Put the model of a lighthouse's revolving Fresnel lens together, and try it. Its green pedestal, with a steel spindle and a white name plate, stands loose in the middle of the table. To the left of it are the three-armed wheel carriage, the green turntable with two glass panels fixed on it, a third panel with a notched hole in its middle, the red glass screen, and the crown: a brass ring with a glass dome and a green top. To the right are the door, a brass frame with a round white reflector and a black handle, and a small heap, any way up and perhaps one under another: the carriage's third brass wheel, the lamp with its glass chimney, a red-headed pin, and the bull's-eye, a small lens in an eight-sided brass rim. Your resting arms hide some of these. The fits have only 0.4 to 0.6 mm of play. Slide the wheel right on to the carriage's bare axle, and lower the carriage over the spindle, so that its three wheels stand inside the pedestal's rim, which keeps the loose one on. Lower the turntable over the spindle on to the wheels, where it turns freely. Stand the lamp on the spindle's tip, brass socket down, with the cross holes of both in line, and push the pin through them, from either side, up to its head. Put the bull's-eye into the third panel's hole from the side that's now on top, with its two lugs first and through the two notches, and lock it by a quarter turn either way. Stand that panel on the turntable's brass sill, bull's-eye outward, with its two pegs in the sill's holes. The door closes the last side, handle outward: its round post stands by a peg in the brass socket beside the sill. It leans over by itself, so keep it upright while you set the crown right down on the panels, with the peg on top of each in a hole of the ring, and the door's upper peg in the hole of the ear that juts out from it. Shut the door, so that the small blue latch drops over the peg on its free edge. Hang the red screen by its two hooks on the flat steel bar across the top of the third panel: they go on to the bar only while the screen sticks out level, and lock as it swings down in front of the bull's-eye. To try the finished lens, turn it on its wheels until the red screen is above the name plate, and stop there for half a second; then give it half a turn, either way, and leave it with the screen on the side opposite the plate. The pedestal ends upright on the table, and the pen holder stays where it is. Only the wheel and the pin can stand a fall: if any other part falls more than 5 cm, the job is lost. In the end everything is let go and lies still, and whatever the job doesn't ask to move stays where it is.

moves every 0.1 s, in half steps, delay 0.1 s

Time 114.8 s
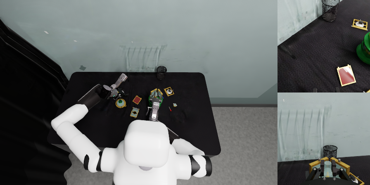C559 R528769408514486598599501486015e580764295 L469789418547577543568500426043e394713326

hold
hold
hold
R500496500
R500492500
R500492500
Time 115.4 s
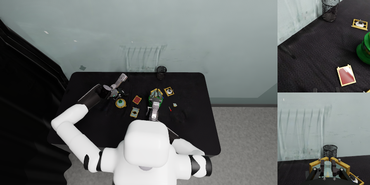C559 R528769408514487598599501486015e580764294 L469789418547577543568500426043e394713326

R502494500e495504492
Re495504492
hold
hold
R496498500
